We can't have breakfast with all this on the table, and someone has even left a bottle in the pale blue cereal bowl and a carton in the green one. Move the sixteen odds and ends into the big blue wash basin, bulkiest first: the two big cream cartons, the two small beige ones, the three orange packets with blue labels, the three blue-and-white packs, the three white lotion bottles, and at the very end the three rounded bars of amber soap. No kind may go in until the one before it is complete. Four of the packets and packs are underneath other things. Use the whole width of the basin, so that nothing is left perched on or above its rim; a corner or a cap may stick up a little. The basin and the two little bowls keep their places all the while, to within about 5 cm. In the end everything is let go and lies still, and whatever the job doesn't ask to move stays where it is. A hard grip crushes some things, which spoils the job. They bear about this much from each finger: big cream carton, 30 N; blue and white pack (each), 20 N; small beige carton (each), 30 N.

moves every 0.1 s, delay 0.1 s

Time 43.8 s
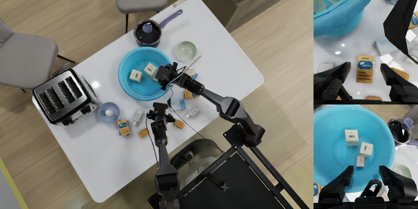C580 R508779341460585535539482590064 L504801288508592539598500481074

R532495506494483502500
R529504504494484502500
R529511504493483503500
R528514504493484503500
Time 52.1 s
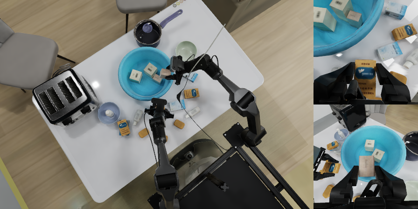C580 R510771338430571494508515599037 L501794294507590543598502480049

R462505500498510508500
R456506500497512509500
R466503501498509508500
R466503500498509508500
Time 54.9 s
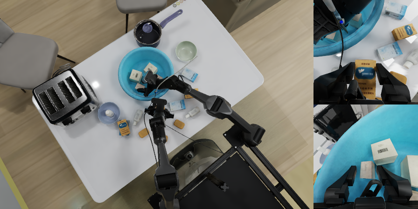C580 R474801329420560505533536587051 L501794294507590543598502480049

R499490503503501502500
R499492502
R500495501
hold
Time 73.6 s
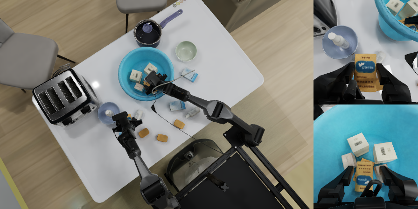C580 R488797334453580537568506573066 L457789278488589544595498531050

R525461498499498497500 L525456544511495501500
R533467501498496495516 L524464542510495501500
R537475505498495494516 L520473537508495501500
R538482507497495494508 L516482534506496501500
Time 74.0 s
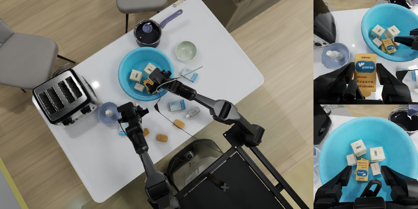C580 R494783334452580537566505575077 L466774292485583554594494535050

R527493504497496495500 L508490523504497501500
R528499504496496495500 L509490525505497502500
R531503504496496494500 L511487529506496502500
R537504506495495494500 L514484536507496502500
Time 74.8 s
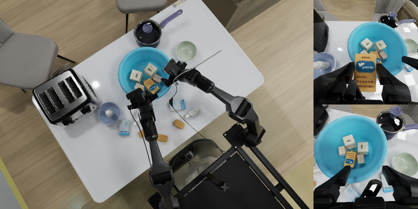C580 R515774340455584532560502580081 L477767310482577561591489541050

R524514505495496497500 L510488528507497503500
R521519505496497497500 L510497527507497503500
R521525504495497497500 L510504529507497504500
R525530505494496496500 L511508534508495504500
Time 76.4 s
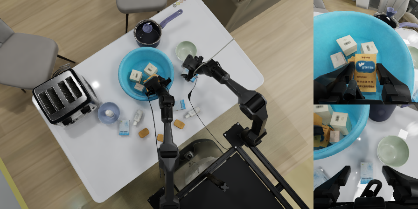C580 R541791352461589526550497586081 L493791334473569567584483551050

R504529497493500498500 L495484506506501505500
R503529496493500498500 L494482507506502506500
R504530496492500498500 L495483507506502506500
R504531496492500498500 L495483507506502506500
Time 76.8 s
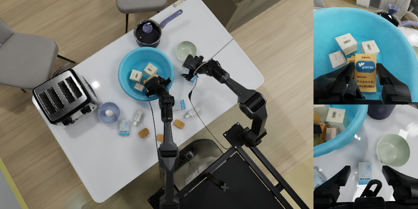C580 R542794353462589526549496587081 L493793335473569567584483552050

R504530496492500498500 L495483506506502506500
R503527495493501498500 L495484506505502505516
R502524494493501498500 L496482506505502505516
R501523493493501499500 L496479506505502505510
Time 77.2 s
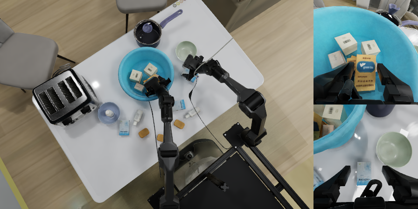C580 R543796354462589525549496587081 L493793335473569567584483552060

R501523493493501499500 L496481505505502505500
R502523493493501498500 L495482504504502505500
R502519494494501499500 L496484504504502505500
R501511496496500499500 L497486503503501504500
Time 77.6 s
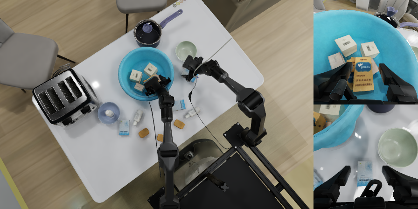C580 R543799353463590523550499587081 L493792336472567568585484551065

R501505497 L497488502503500502500
L498493501
L500496501
hold
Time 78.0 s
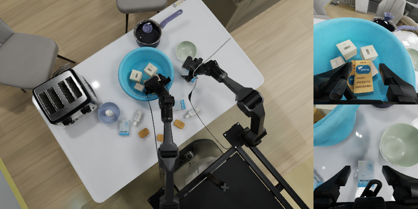C580 R543801352463591521550500587081 L492789336471565570586485549065

hold
hold
hold
hold
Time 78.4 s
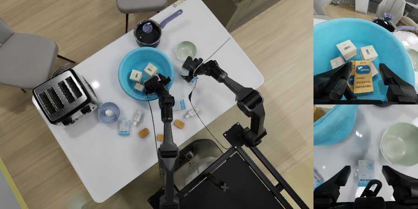C580 R544801352464591520550501587081 L492789336471565571586485549065

R498509502 L501491495
R496519504500501500500 L502482489
R495524505 L497475479499502501515
R494524505 L493471473498504501515
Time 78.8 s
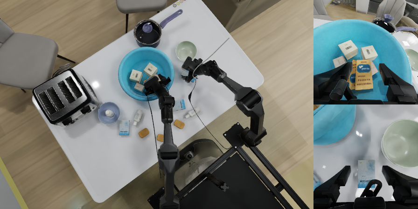C580 R543805352464591519550501587081 L492786334471565570585485550069

R495517504 L492478476498505501508
R495511502501500501495 L486485473497506501500
R495507502501500501495 L482493469496507501500
R496506501501500501494 L480497466496508501500
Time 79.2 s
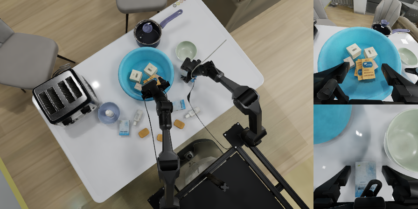C580 R543810353465592519550501586078 L489776326473565571588487545080

R496504501501500501494 L479500465496508501500
R496502501501500501494 L479504465497508501500
R497501500501500501494 L480508467497508500500
R497500500501500501494 L480513467497508500500
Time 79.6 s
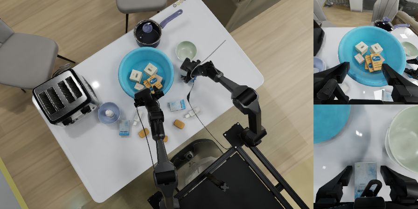C580 R542812353465592519551502586070 L482773313478568570592491538080

R497500501502500501494 L480517467497508499500
R497500500501499501494 L483519472497507499500
R498500500501499500494 L483522472497506499500
R498500499501499500494 L482526471497506499500
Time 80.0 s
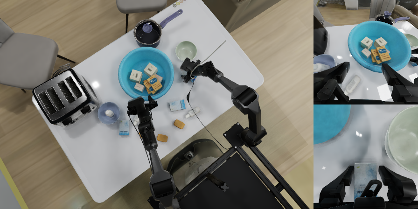C580 R542812354464591520551501586061 L475774302483569570595494529080

R499500500500500500494 L486525476497505498500
R499500500500500500494 L484527476497504498500
L483528474497504498500
L487525479498503497500
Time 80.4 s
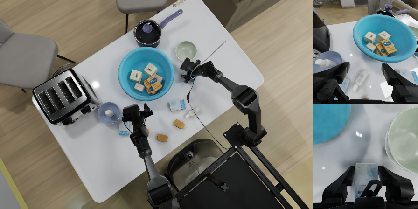C580 R542812354464591520551501586056 L469778293487571569597497522080

L486528477498503496500
R500500500500500500507 L485530474497504496500
L491529479497504496500
L490530476497504495500
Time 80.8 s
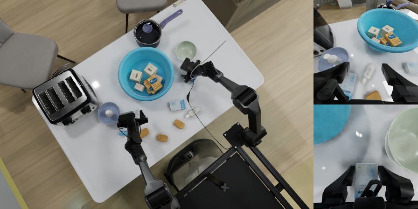C580 R542812354464591520551501586056 L463782285488571570599500517080

L490533473497505494500
L496531478497505493500
L495531475498505493500
L495532473498506492500
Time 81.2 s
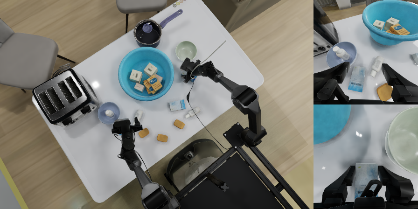C580 R542812354464591520551501586056 L456787277488572569599504513080

L502529479499507492500
R498490499 L501529479500506491500
R496480498501500501500 L501531479500506490500
R495471496 L504530481500507489500
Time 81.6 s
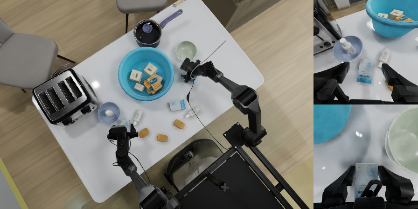C580 R542812354464591520550502586056 L450791268488572568599509508080

R495465496 L506528485500506489500
R495464497502500501500 L511527490501505488500
R497471498 L514524494501504487500
R498476497502499501500 L516523497502503486500
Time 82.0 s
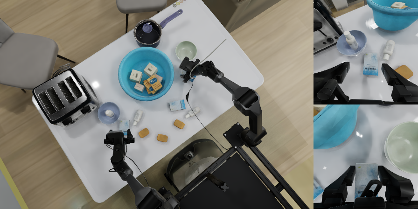C580 R539804352463591520550502587056 L446794262489573568599512504080

R498479498 L517521499502502486500
R498480498501498501500 L518521500502502486500
R497481499 L518520501502502486500
R498482499501498502500 L518520501502502486500
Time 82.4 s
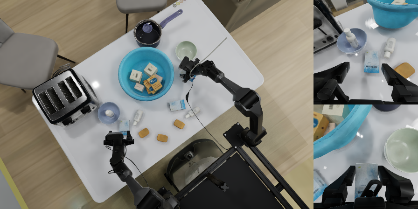C580 R538801351462591519549502587056 L445795261489573568599512503080

R498482498 L518520500502502485500
R497481498502498502500 L518520500502503485500
R497483498 L519519501502502485500
R498486499 L519518503502502486500
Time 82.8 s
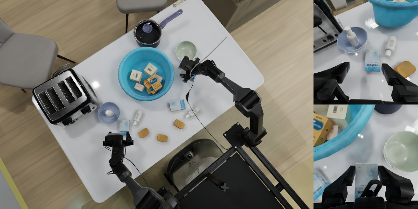C580 R538798351462590519548502588056 L444796260490573568599512502080

R499488499 L520518504502502486500
R499489500 L520517504502502486500
R499489500 L520517504502502486500
R499490500 L518513504503502488500
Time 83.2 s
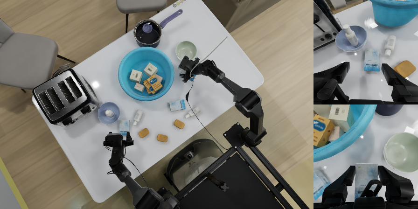C580 R538797351462590519548501588056 L445798260492573567600509502080

R499491500 L514507503503502491500
R499494500 L509501503502501494500
R500497500 L505499502501501497500
L502499501
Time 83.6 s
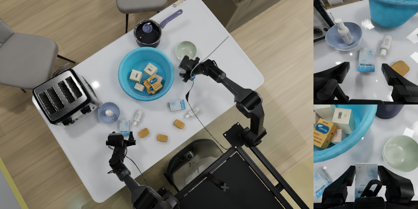C580 R537795351460590520547501588056 L449800260499573569600501501080

hold
hold
hold
hold
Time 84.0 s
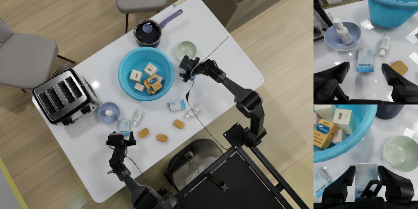C580 R537795351460590520547501588056 L449800260500572569600500501080

R496487497500503503500 L499508505
R492472494501505506500 L498515509
R492472494501505506500 L498515509
R487469493502506508500 L497514509
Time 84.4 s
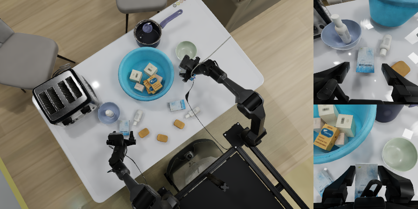C580 R536790350458588522549502587056 L449803261501573569600498501080

R483467493502507509500 L498512508
R479464492502509510500 L498513509
R482469495503508508500 L498510507
R478472496503508508500 L499507506501500502495
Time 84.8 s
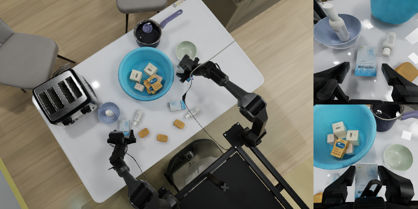C580 R531780346452584525554506584056 L449808263501573569600497502080

R473474497504508509500 L499504505501500502495
R467473497505509511500 L499503505501501502494
R474480499504507509500 L500502504500501502495
R471483500504508509500 L500500503500501502494
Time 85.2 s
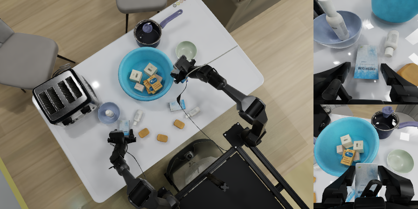C580 R522772343448579531560509579056 L448811264500572569600497502073

R466485500505509510500 L501499503500501502494
R460484501505510511500 L500499503501501502494
R469489501505507509500 L500499503501501502495
R467493501505507509500 L500498503501501502494
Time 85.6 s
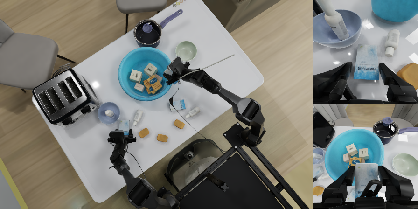C580 R513767340444574537566513574056 L448811264500572569600498502065

R463496501505508510500 L501498502500501502494
R456495501506510512500 L501499501500500501494
R453500497507510514500 L500499500500500501494
R453503496507509515500 L500498500500500500494
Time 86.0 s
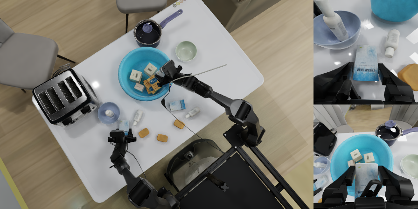C580 R502769337442569543572517568056 L449811265500572569600499501057

R454504496508509515500
R467499499507506511500
R471503499507505510500
R470507498508504510500
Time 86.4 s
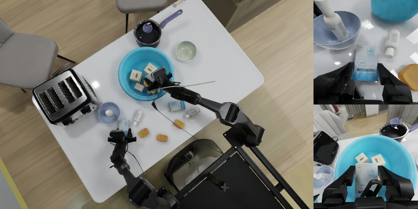C580 R489775334441563551577523560056 L448811265500572569600499501053

R468511498508505511500
R470516497508503510500
R473516495508502509500
R481510499508500507500
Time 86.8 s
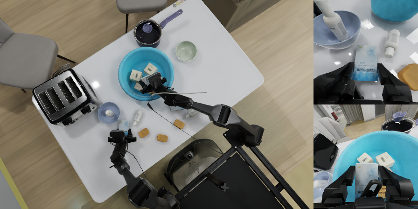C580 R482784332441557557579528554056 L449811265500573569600499501053

R487505502508499506500
R491499503507498504500 L500500500500500500495
R494497503507498502500 L500500500500500500495
R496495503506498501514 L501492498500500500494
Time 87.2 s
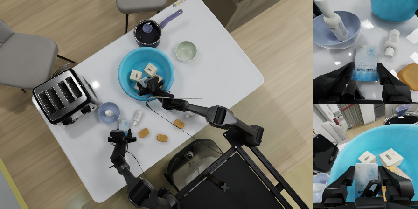C580 R478790331439553560579531553056 L449811265500573569600499501051

R497493503506497500513 L503485496500500500494
R497491502506497500507 L505474496501500501495
R498491503506497500500 L508472497501500501507
R498491503506498500500 L509474497
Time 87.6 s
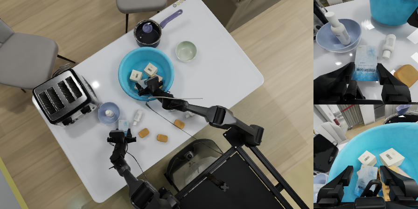C580 R478791332439552560579531553068 L449805264498572570600502501050

R498491503506498500500 L508486497
R499492502505498500500 L508492502
R499494501503499500500 L508494505499500500500
R500496501 L508494508
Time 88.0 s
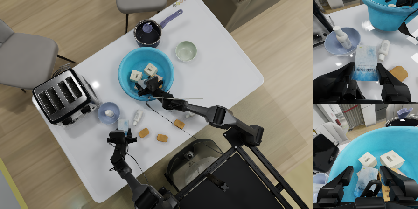C580 R478790332438550560578529556068 L451798264498571570600502501050

R500496501 L505493508
R500496501 L501494507
R500496501 L499494506500497502500
R500496501 L499495506500497502500
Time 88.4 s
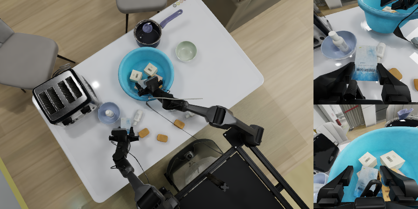C580 R477790332438550560578528556068 L454795267499571570600501500050

R500497501 L498495506500497503500
L497496505500497502500
L495498503500497502500
L494500501500498502500
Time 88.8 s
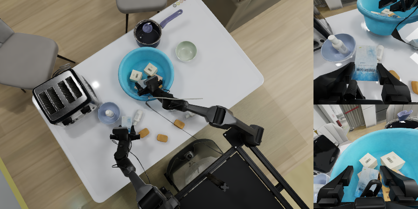C580 R477789332438549561577529556068 L455794268499571570600502500050

L493501501499498502500
L493501501499498502500
L493501501500497502500
L495502500
